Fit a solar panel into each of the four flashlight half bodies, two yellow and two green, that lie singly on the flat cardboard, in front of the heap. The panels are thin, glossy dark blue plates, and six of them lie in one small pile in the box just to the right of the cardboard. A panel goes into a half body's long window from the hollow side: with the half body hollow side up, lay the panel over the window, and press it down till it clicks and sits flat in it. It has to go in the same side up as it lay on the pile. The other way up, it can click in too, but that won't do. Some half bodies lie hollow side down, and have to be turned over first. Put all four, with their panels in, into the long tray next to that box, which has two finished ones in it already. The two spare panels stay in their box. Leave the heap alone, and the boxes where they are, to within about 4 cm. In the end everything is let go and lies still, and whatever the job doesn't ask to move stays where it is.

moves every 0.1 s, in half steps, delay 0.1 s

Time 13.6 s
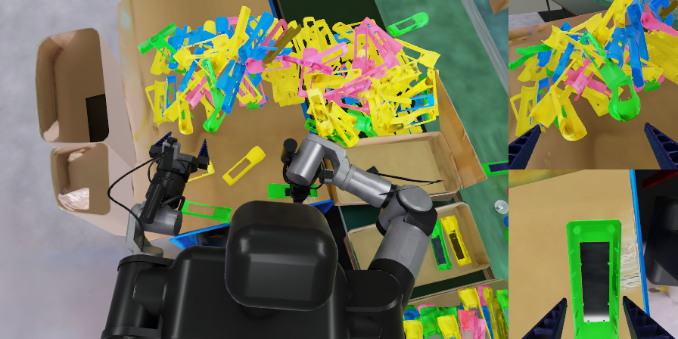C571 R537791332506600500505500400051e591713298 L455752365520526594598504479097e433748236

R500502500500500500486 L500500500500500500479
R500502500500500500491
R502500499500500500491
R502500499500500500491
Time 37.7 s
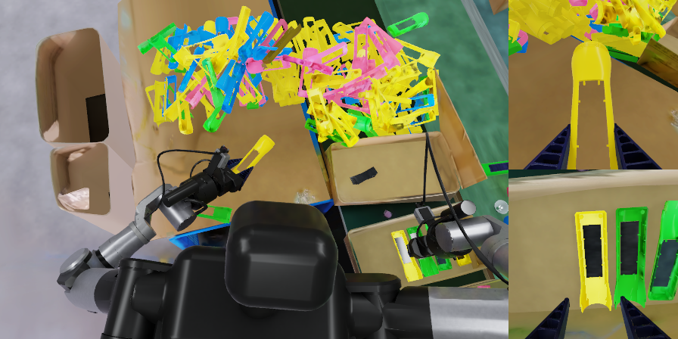C571 R625778284499600504598500519051e624656248 L502770350572533561569472433041e405734263

R453438600495552504500 L564408483470490411490
R441470627497560505500 L557406487467496414490
R443486633497566505500 L554408491463502415490
R441494633496566506500 L547416495456510420490
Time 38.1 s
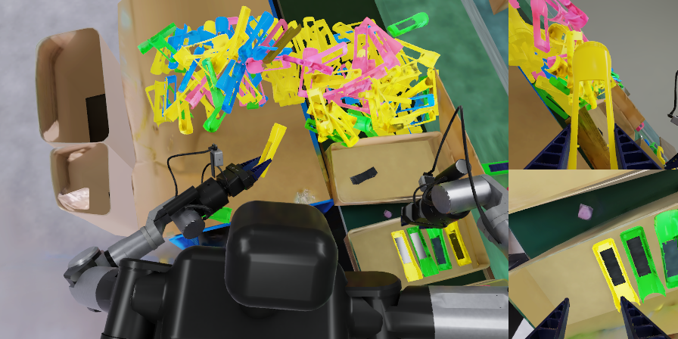C571 R616768303498600500598502479051e625663253 L515749348578496563536421451041e408736265

R444494635497566505500e491638594 L546422498453516423490
R441494633497568505500e470618601 L541434503448518427490
R440496630496570508500 L542444505444522428490
R445518619496562506500 L538460506442526433490
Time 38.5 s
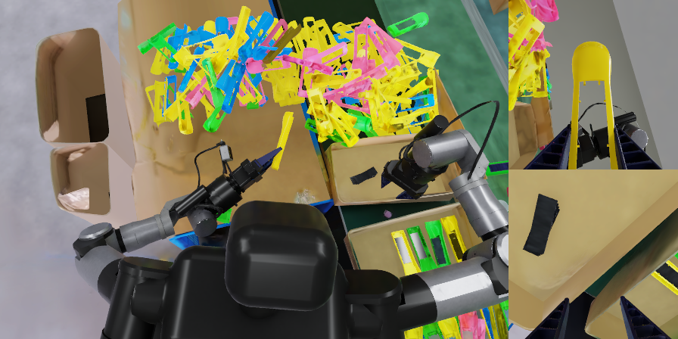C571 R604768329494600498575503434051e623688271 L524733348575474560478403485041e411734279

R452546604495556504500 L536472507441530435490
R473568558494532502500 L526494502439532438490
R492576521498510501500 L518510496438534440490
R503560501 L503532482442536446490
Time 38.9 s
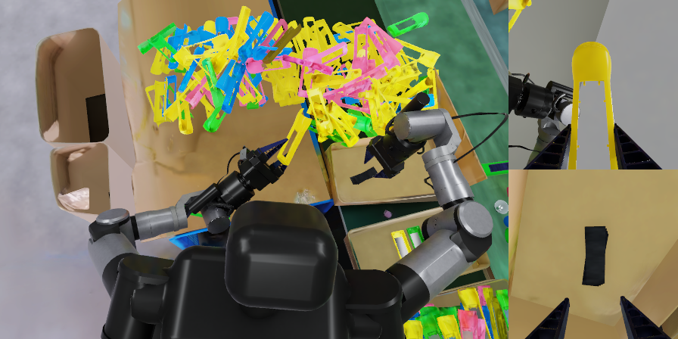C571 R596778346491600498551503414051e612698287 L530729349573465558438430536041e419734287

R501540497 L491540472444536447490
R500516500 L480546466453532459490
R499506498 L477540463463528466490
L481530475478518478490
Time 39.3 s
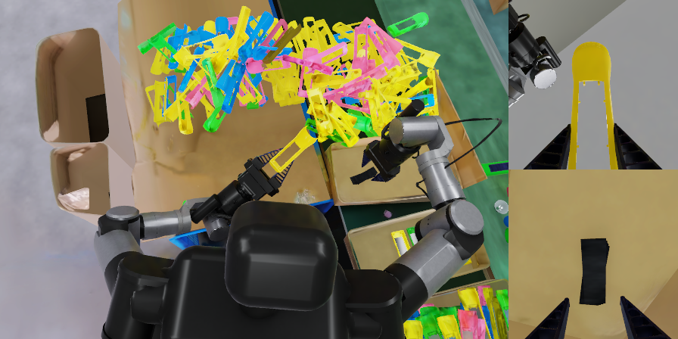C571 R596785346491600497551502414051e610702288 L527736343574459554434476571041e422734289

L488522483487510487490
L495508491494504494490
L499504496
hold
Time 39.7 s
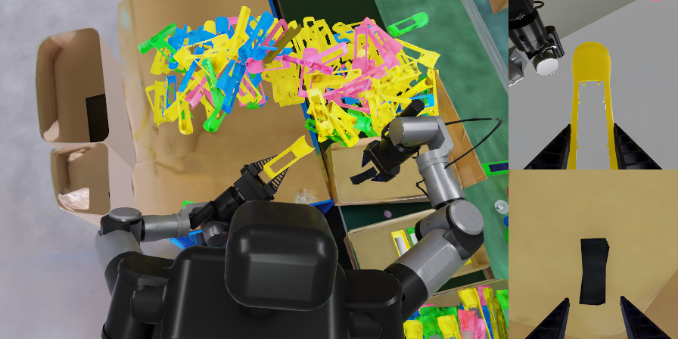C571 R596785346491600497551502414051e610702288 L525739340574457553438488577041e422735288

hold
hold
R501514502500500500485
R503526503500500500485
R505534503500500500491
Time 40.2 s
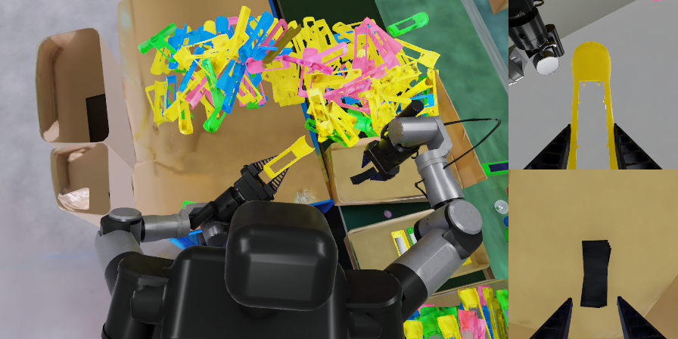C571 R596787347491600498551503414041e609703288 L525739340574457553438488577041e422735288

R506536500
R503526497
R503516497
R502508499
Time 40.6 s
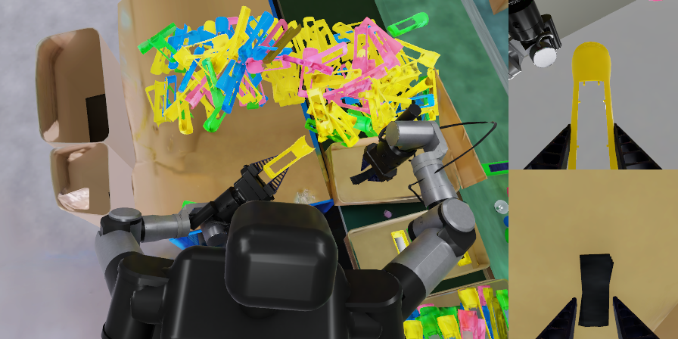C571 R597792347491600498551503414037e607705289 L525739340574458553438488577041e422735288

R501504497
hold
hold
R500500500500500500485
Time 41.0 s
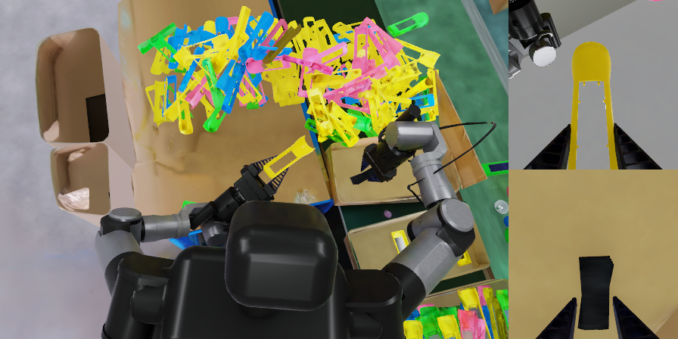C571 R597793347491600498551503414037e607705289 L525739340574458553438488577041e422735288

R500500500500500500485
R502498499500500500491
hold
R500482500
